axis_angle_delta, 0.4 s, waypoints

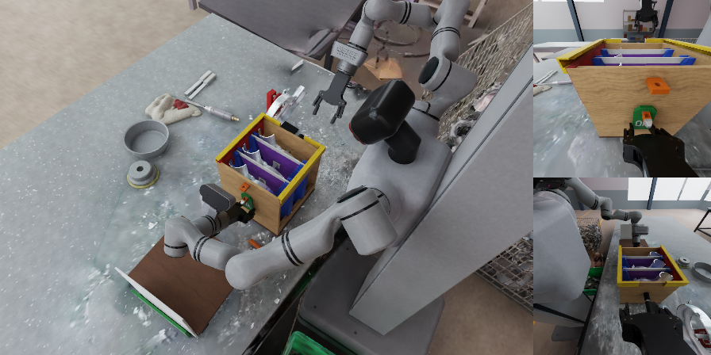R 259 -156 272, 3 64 -77, 100 -4 0, 59. L 333 173 94, -4 -77 -64, -100 5 0, 41. Camera -27 595 1090, 31 -46 -83, -83 -56 0

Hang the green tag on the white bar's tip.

right position: 0.0 0.0 0.0; rotation: 0.82 -0.25 0.51 0.1; gripper: 6.0
left position: 0.0 -0.1 -0.1; rotation: -0.02 -0.98 -0.20 0.2; gripper: 5.5
